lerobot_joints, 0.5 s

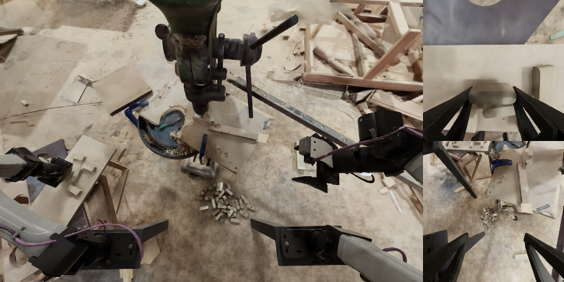R joints -14 76 46 -61 -38 -89, 214 -256 130, 13 60 -79, 97 -25 -3, 88. L joints 53 157 83 -5 -3 -13, 252 669 -199, 7 20 -98, 92 -39 -1, 62. Camera 107 -3 612, 35 -1 -94, -1 -100 1
{"right_j1.pos": -14.1, "right_j2.pos": 76.4, "right_j3.pos": 46.4, "right_j4.pos": -61.5, "right_j5.pos": -37.9, "right_j6.pos": -89.2, "right_grip.pos": 98, "left_j1.pos": 53.5, "left_j2.pos": 156.7, "left_j3.pos": 83.4, "left_j4.pos": -5.2, "left_j5.pos": -3.2, "left_j6.pos": -13.0, "left_grip.pos": 69}

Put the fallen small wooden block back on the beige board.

{"right_j1.pos": -14.1, "right_j2.pos": 76.4, "right_j3.pos": 46.4, "right_j4.pos": -61.5, "right_j5.pos": -37.9, "right_j6.pos": -89.2, "right_grip.pos": 99, "left_j1.pos": 53.6, "left_j2.pos": 159.1, "left_j3.pos": 85.5, "left_j4.pos": -4.9, "left_j5.pos": -2.6, "left_j6.pos": -12.8, "left_grip.pos": 23}
